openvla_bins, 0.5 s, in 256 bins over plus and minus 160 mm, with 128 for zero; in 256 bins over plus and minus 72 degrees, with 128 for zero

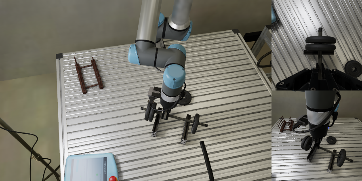R 138 109 1118, 0 54 84, 29 -80 52, 12. Camera 1126, 0 -55 -84

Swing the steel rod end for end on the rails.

129 128 127 128 144 152 0
